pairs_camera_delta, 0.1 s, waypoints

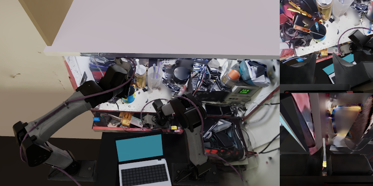R 161 232 1061, -9 56 82, 3 -82 57, 4. L -78 -18 771, 28 -26 92, 94 28 -20, 39. Camera 1051, -1 -54 -84

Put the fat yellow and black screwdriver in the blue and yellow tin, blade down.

R: position x=+1 y=-8 z=-7 rotation rx=+1.4 ry=+0.5 rz=-0.3 grip=-4 | L: position x=+0 y=+0 z=+0 rotation rx=-0.3 ry=-0.3 rz=-0.4 grip=+1
